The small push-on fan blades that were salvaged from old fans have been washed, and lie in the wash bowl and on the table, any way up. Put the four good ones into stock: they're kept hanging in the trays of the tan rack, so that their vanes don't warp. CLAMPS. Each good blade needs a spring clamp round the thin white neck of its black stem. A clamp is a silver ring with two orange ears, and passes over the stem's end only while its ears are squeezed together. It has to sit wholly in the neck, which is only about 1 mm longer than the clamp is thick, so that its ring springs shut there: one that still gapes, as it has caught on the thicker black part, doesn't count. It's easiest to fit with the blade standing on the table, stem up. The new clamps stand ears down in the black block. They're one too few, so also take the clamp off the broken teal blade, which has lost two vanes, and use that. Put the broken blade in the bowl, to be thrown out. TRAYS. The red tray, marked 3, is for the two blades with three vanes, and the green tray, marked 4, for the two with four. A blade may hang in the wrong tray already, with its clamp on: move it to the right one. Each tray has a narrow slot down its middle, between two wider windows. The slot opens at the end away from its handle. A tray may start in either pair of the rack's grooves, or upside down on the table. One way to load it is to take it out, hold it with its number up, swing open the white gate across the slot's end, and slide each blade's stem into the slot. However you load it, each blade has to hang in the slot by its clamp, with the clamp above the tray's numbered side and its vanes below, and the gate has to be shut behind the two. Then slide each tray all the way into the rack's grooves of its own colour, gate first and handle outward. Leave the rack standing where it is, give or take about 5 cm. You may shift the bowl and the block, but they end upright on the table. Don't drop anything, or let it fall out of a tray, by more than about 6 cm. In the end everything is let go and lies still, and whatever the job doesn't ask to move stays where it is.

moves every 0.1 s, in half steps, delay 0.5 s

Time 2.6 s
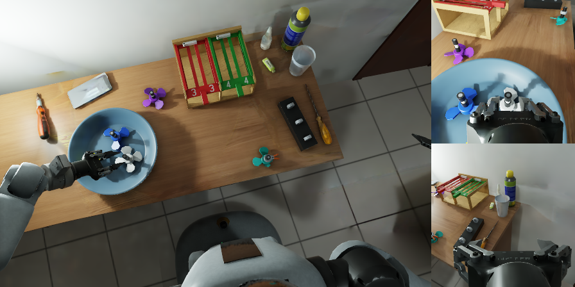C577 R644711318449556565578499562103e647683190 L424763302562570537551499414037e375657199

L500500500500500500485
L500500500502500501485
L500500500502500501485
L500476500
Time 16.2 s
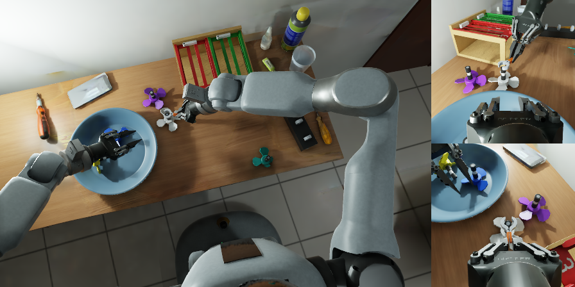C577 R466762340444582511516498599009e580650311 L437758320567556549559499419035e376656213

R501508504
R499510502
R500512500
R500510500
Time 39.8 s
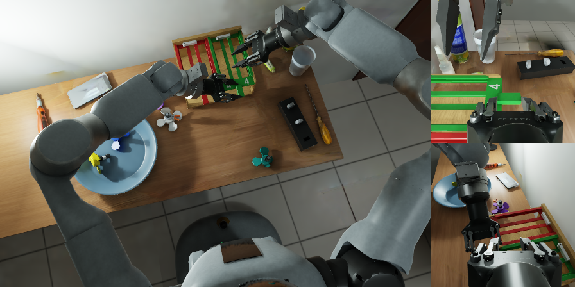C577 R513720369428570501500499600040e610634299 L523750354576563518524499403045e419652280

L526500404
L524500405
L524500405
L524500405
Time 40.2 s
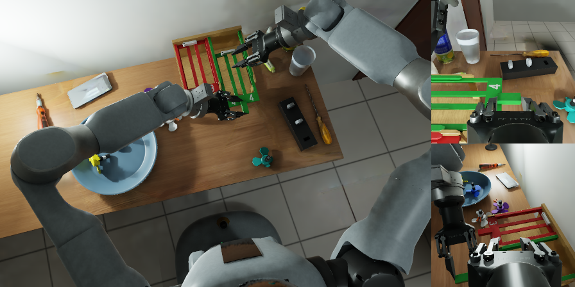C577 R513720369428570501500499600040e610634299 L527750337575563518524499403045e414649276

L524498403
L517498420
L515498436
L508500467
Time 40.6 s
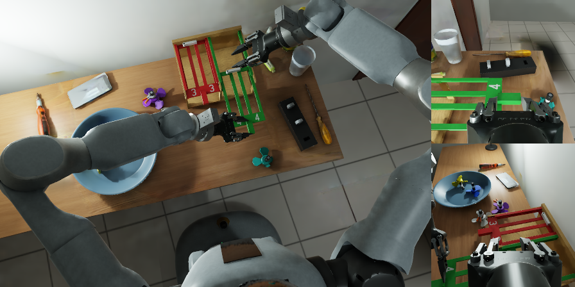C577 R513720369428570501500499600040e610634299 L532750320575563518524499403045e409647272

L504500487
hold
hold
R514512481501490490460 L487480523502492501490
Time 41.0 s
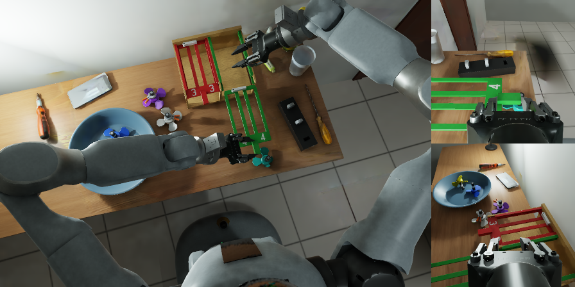C577 R513720369428570501500499600040e610634299 L535750305576563518524499403045e407647271

R526524462502478478460 L476456545502486499490
R535534444505468468472 L485462535502490499490
R541540437506462464492 L497486510
R521544450503474476500
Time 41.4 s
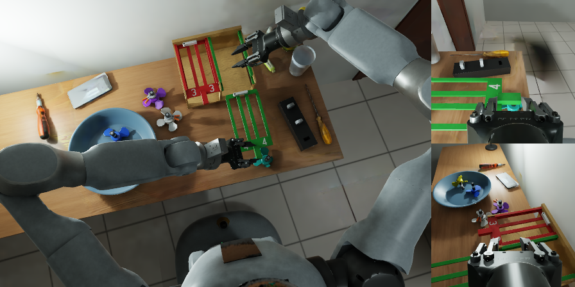C577 R513720369428570501500499600040e609633299 L536750303576563517523499403045e406646270

R498548470500488487500
R492544483500496494500
R491538489
R496520493
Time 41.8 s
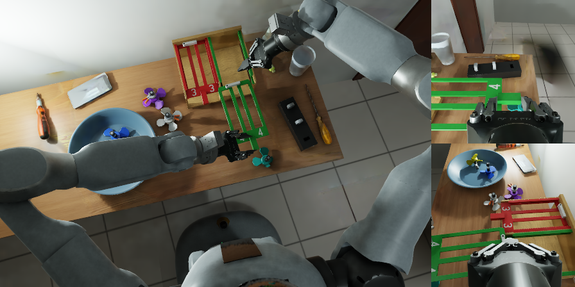C577 R520726359445583490478497597000e606630300 L533745309574563523529500404045e404644268

R501512496
R504506499
R504506499
R504506499
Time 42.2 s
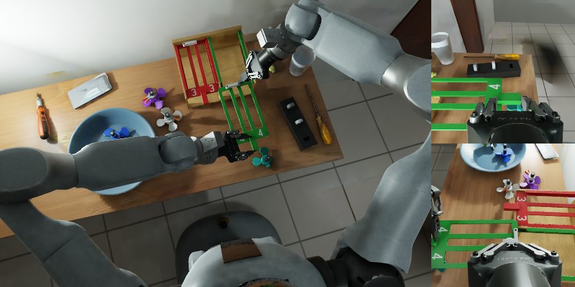C577 R518733355450586488473497596000e602629301 L533745309574563523529500404045e405644268

R506506502
R504504499
hold
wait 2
R501516502
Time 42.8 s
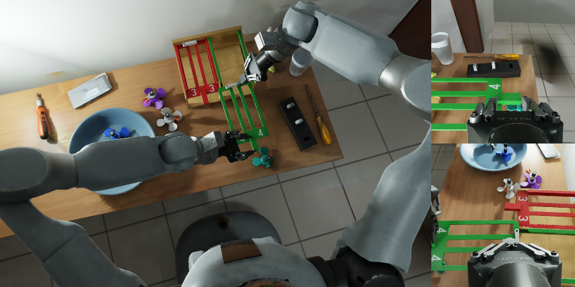C577 R518734355450586488473498596000e602629301 L533745309574563523529500404045e405644268

R500534506
R500544506
R499544504
R499526516
R498512529
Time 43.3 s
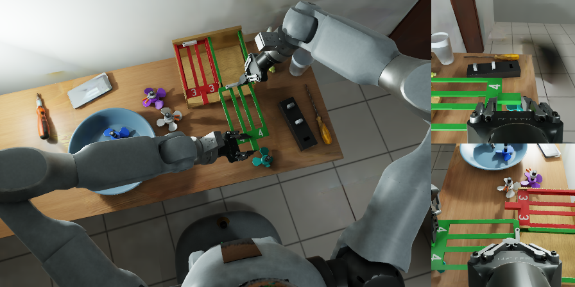C577 R518735355450586488473498596000e601630302 L533745309574563523529500404045e405644268

R491502539
R482498539
R474498532
R467498528
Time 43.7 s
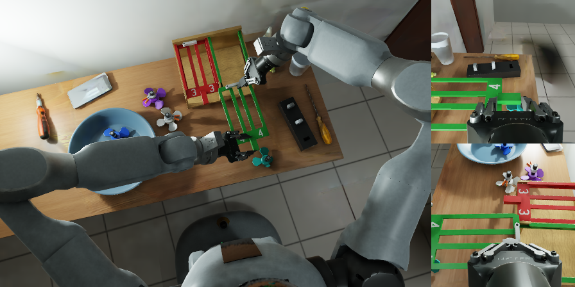C577 R518743356450586487473499596000e599634304 L533745309574563523529500404045e405644268

R464498516
R466496511
R474496505
R479498502
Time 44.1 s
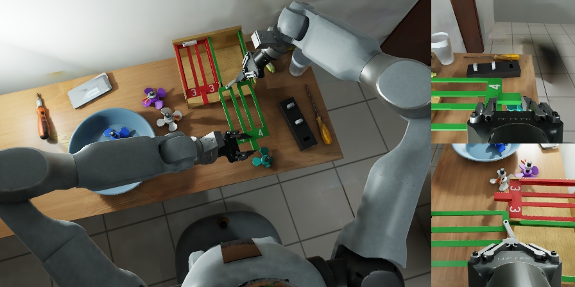C577 R516744363451586488473498596000e594637306 L533745309574563523529500404045e405644268

R487498500
R492498500
R500478500
R504460501
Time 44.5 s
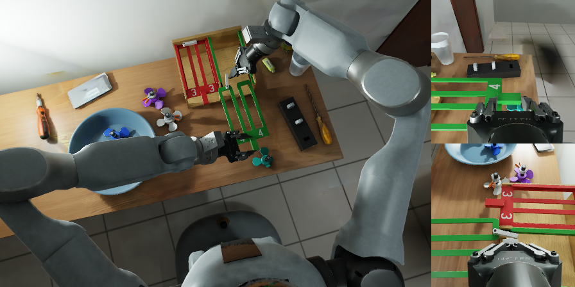C577 R511744366451586488473498596000e590639308 L533745309574563523529500404045e405644268

R506450502
R506454502
R502474499
R500488500e509504498
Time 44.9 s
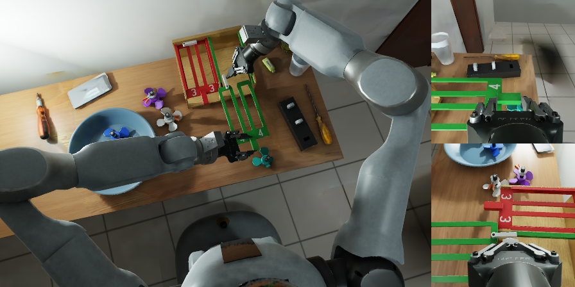C577 R510743365451586487473499596000e589638308 L533745309574563523529500404045e405644268

Re506508500
hold
hold
hold
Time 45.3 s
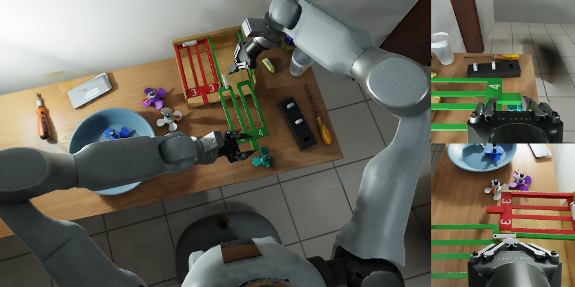C577 R511735366451586488473498596000e590635307 L533745309574563523529500404045e405644268

R510478501 L477478487500494500490
R521456506 L454456474500488500490
R531430515 L422462454500478500490
R534420518 L404480436498474499490
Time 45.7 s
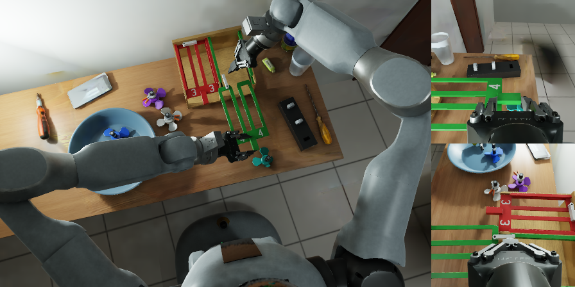C577 R511735366450586488473498596000e592635306 L533745309574563523529500404045e402643265

R530430519 L397504424496472499490
R523444515 L401512427499472498490e422538354
R512470508 L423554438498478499490e449552397
R504486507 L447590455498484499490
R501496504 L463606468496490499490
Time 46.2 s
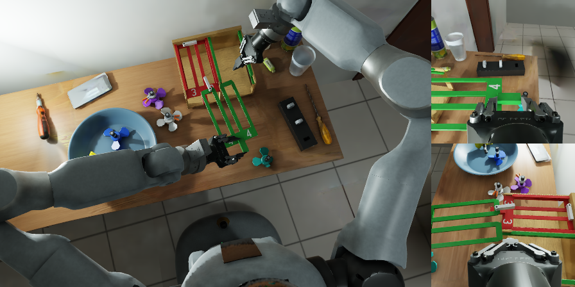C577 R516724366451586486472499596000e594631305 L518738303570563534543500410045e392643251

R501496504 L470604483496492501490
L481590492
L490576497
L494556500
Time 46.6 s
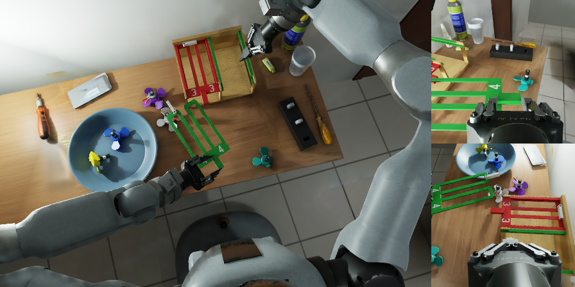C577 R519718368451586487473498596000e596628303 L502747292565562545557501418045e381649232

L494544500e519506543
L496524499e516496532
L494512498
L496504501
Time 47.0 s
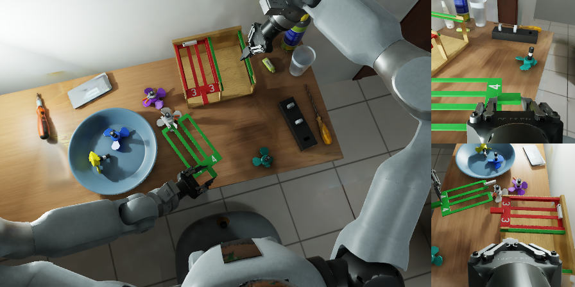C577 R519717368450586488473498596000e596628303 L498764290563562546560499420045e382656237

L498502501
L498502499
hold
hold
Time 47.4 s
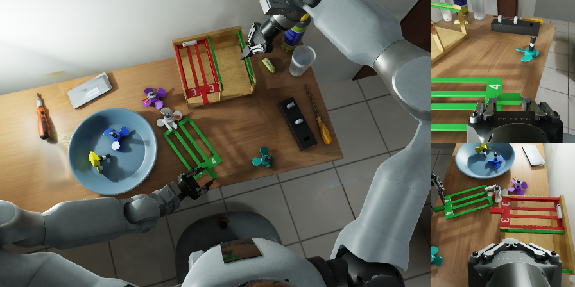C577 R519717368450586488473498596000e596628303 L498769289563563546560499420045e384657242

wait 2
L491502508
L485502516
L480502525
L479502527502498501490e505482510
L479500527e507480512
L481502523
L480500525
L479500527
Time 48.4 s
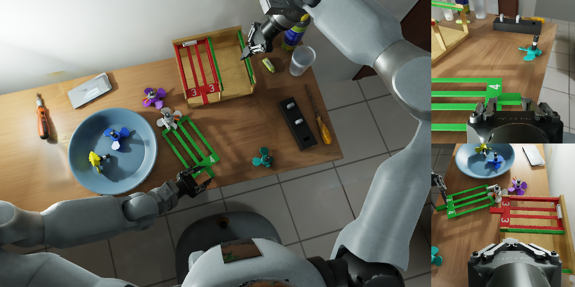C577 R519717368450586488473498596000e596628303 L496770292563563546559499420045e384656242

L472500538
L468500545
L463498554
L463498556
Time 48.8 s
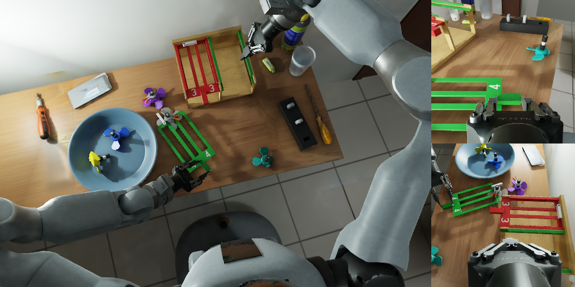C577 R519717368450586488473498596000e596628303 L492770297563563546560500420045e385654243

L466498552
L467498549
L474498538
L478498533
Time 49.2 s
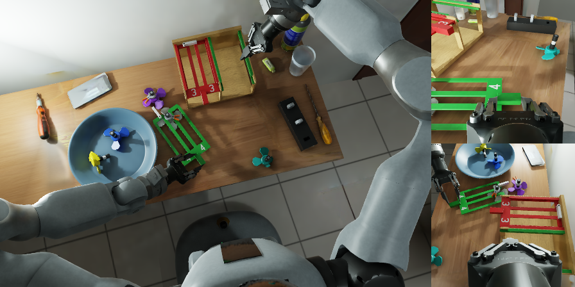C577 R519717368450586488473498596000e596628303 L487770304563563546560499420045e385652243

L483498528
L483498528
L481498530
L478498531
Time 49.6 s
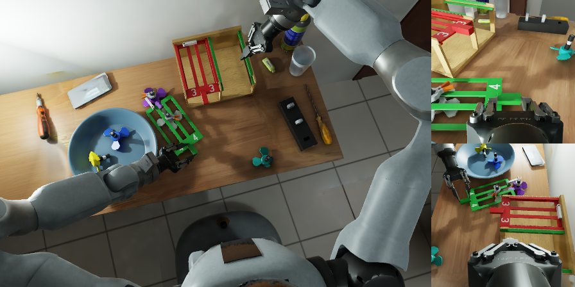C577 R519717368450586488473498596000e596628303 L480770313562563547560500420045e385651243

L475496536
L474496540
L471496543
L471498543
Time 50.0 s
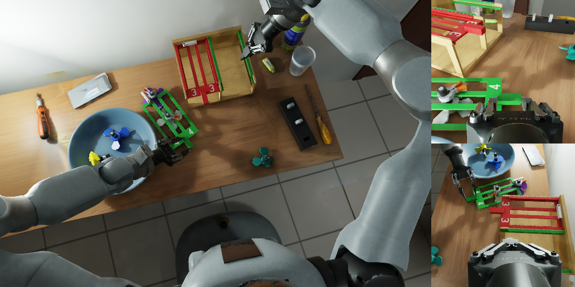C577 R519717368450586488473498596000e596628303 L477771318562563546560500420045e385651244

L475492534
L482484524
L492466512
L495450509
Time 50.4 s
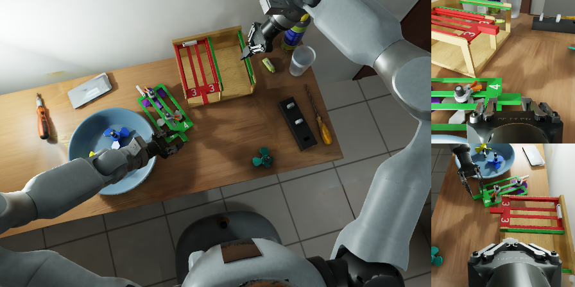C577 R519717368450586488473498596000e596628303 L472770324563563546560499420045e386650245

L503448503
L504454499
L503474497
L502490499
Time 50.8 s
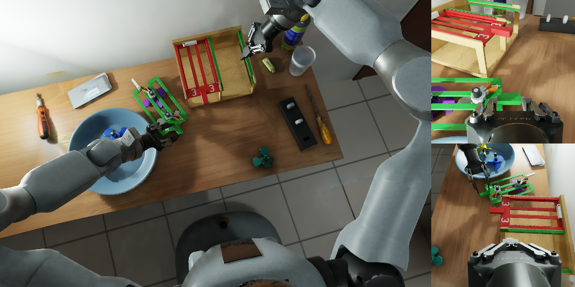C577 R519717368450586488473498596000e596628303 L468767329562563547560500420045e386649245

hold
hold
hold
L500462494501502498490
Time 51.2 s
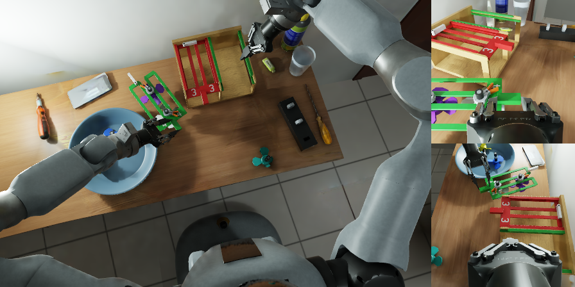C577 R519717368450586488473498596000e596628303 L468759330562563547560500420045e384645241

L498426487501504498490
L499394483502506501490
L501382475502508501490
L516378467502512499490
L525384457501514498490
L559422440500520500490e492502458
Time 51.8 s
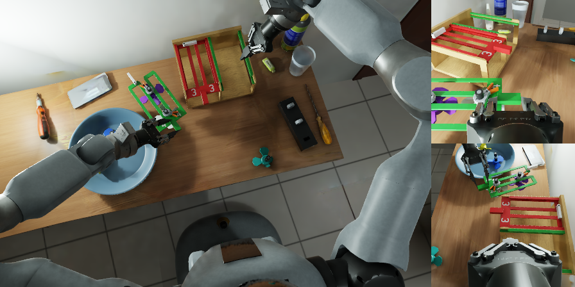C577 R519717368450586488473498596000e596628303 L467752328563562546559499420045e383643235

L585456429502526501490e497502489
L613486433500526500490
Re492492500 L622500453500520500490
R489510482500516500500e515478486 L629508465498518499490
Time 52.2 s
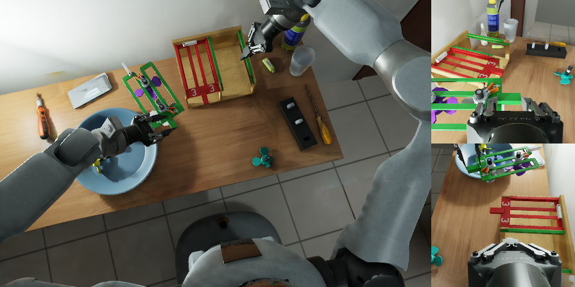C577 R519717368450586488473498596000e596628303 L469729321566563541553499415045e380638223

R482522470501532498500 L626514468498518499490
R472532440498542499500 L624524476500516500490e547498608
R468536430498550501500 L621534479500514500490e553514610
R467542436496532501500 L618550483498512499490
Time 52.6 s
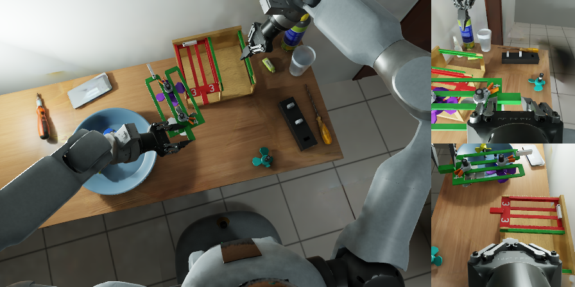C577 R519717368450586487473498596000e597627302 L489723310572563531540500408045e382635226

R467548455496516501500 L612560489501510498490
R474542482498506501500 L587554494500508500490
R481536486 L565544498500506500490
R488518497 L534520506
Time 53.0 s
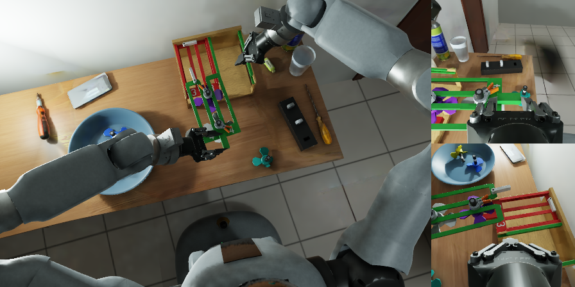C577 R514722363449586506506496600000e603624298 L515728305574563522530499404045e392633247

R496508499e489494503 L510508503
Re492492500 L503498505
R504502501 L503498505
L501498502
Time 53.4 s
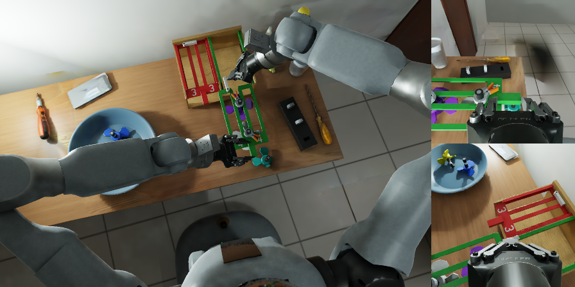C577 R509730357449586508512498599000e606625297 L533739303576563518524499403045e403638264

hold
hold
hold
hold
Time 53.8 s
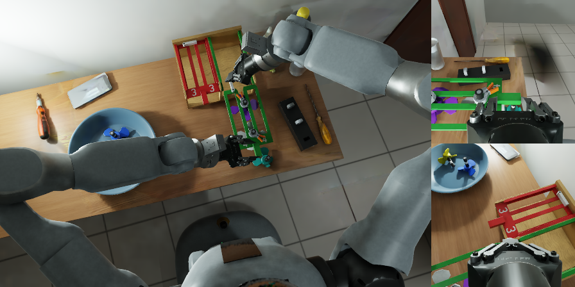C577 R508730357449586507512498599000e604625298 L534740303576563517523499403045e405639267

hold
R497516503
R496532505
R499546502
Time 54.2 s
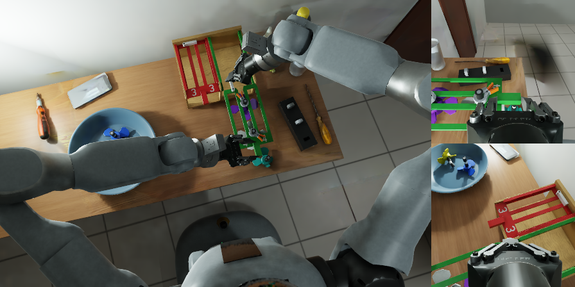C577 R508731357449586508512498599000e604625298 L534740304576563518523499403045e405639267

R502548501
R510532509
R518520516
R527508521
R535506517
R539504509
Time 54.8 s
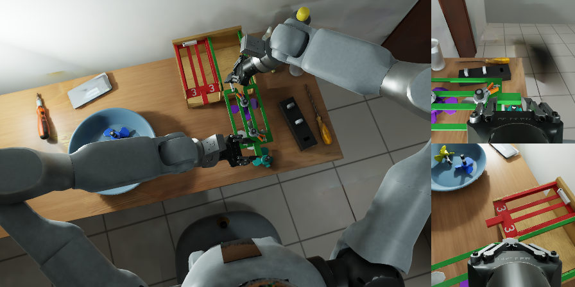C577 R508737358449586508512498599000e603627300 L534740303576563518523499403045e405639267

R541504502
R538500490
R534500483
R528502477
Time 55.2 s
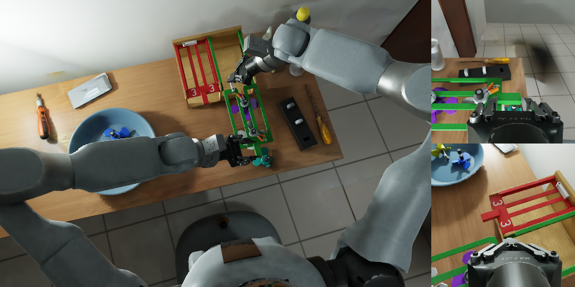C577 R512739361449586507512498599000e603629300 L534740303576563518523499403045e405639267

R522502475
R514502479
R509500482
R505502489
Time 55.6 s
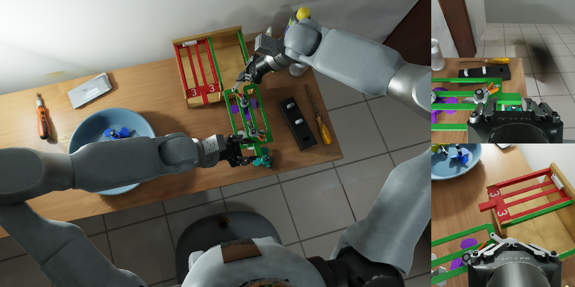C577 R519739361449586508512498599000e608629298 L534740303576563518523499403045e405639267

R505504491
R500486506
R496466520
R492456529
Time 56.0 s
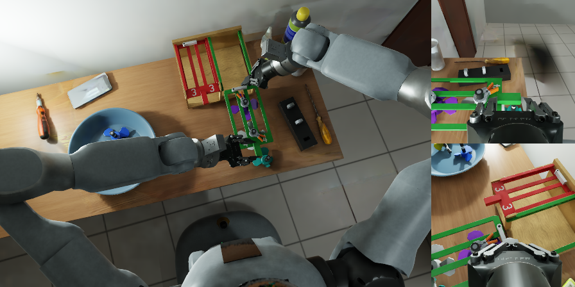C577 R522739357449586508512498599000e611628296 L535740303576563517523499403045e405639267

R488456532
R495476517
R498490508
hold
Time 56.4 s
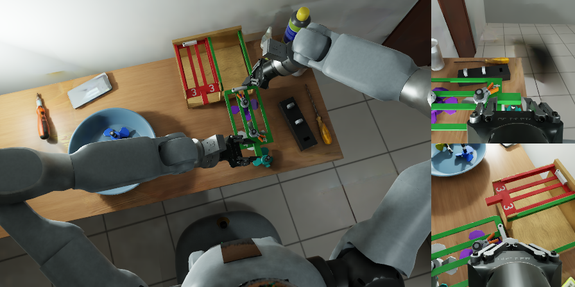C577 R522736358449586507512499599000e611627296 L534740303576563518523499403045e405639267

hold
R511478497500500500536 L500538500
R522456496500500500536 L500578500
R534434499500502500529 L497566497
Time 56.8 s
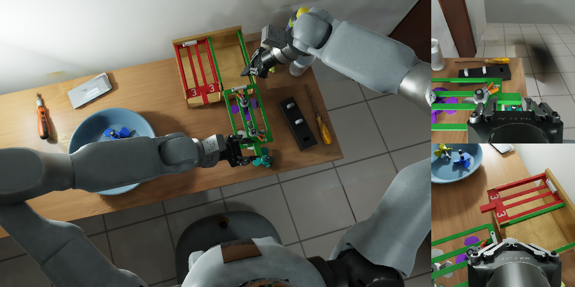C577 R520731362449586508512498599000e609625296 L534740303576563518524499403045e406640268

R538428497500502500510 L496524499
R534436498
R526450497
R516478496
R506494500
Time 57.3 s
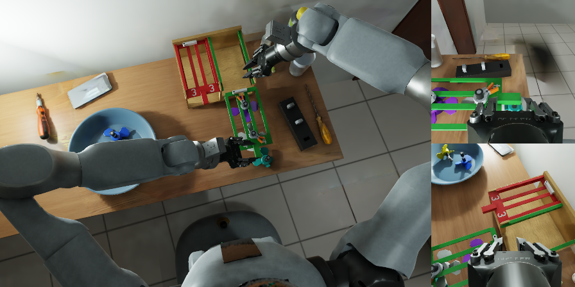C577 R524723361449586507512499599035e612622293 L535750303576563517523499403045e407644270

R503504497
R503504497
R503504497
R502504499
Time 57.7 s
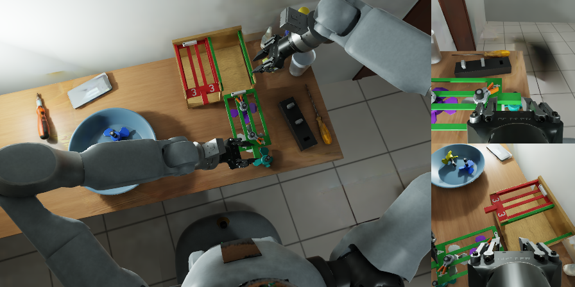C577 R529713361449586509513498599036e615618288 L535750303576563518523499403045e407645270

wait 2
L501500504
L501500511
L502500509
L502498509
L502498509
L502498513
L501498511
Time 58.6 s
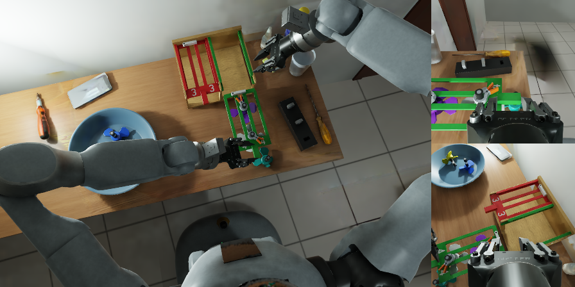C577 R529713361449586508513498599036e615618288 L535750304576563518523499403045e407645270

L500498508
L499500510500498500490
L499498512
L500498508
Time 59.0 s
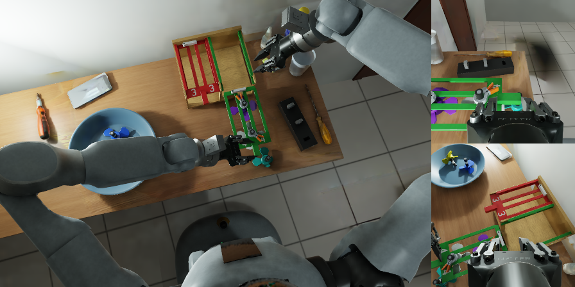C577 R529713361449586508513498599036e615618288 L535750306576563518523499403045e408645271

L500500508
L499500510
L499500512
L500500508
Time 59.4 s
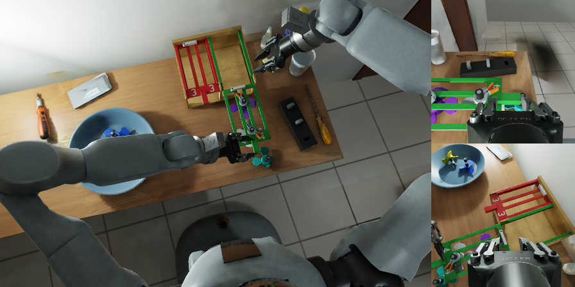C577 R529713361449586508513498599036e615618288 L534749308576563519524500403045e408645271

L500500508
L500500508
L499500512
L500502508
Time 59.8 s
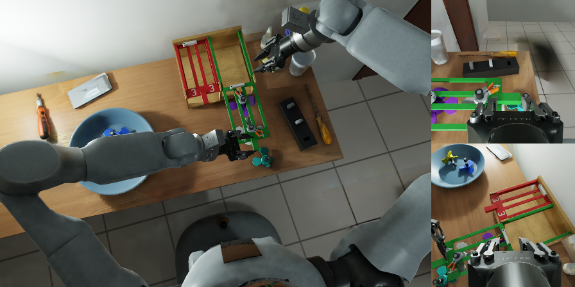C577 R529713361449586508513498599036e615618288 L534750310576563519524500403045e408645271

L500502508
L500504508
L499504510
L498504506
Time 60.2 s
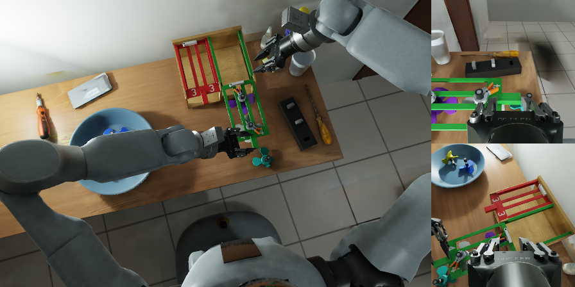C577 R529713361449586508513498599036e615618288 L533750312576563519524500403045e409645271

L498502508
L499502510
L499502512
L500502508
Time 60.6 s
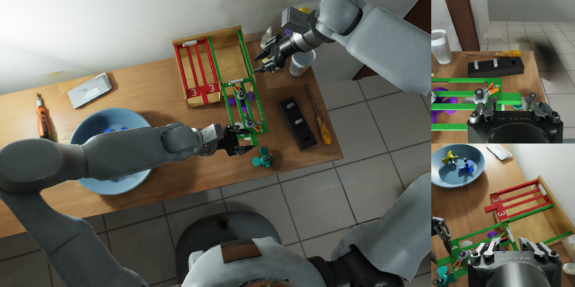C577 R529713361449586508513498599036e615618288 L533750314576563519524500403045e409645272

L500502506
L498500508
L497500510
L499500510
